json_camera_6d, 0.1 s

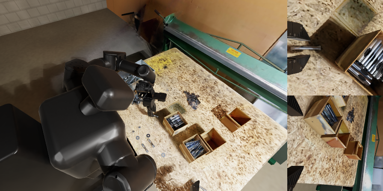R 305 418 598, 42 -23 88, 86 41 -30, 108. L 66 124 924, 22 63 74, -35 76 -55, 36. Camera 853, 0 -59 -81
{"right": {"position": [0.305, 0.418, 0.598], "rotation": [0.289, -0.881, -0.375, 0.860, 0.411, -0.303], "gripper": 0.108}, "left": {"position": [0.066, 0.124, 0.924], "rotation": [0.912, 0.139, -0.386, -0.347, 0.761, -0.547], "gripper": 0.036}}

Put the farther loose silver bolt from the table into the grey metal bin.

{"right": {"position": [0.305, 0.418, 0.598], "rotation": [0.289, -0.881, -0.375, 0.860, 0.411, -0.303], "gripper": 0.108}, "left": {"position": [0.066, 0.129, 0.929], "rotation": [0.915, 0.145, -0.377, -0.347, 0.759, -0.551], "gripper": 0.032}}
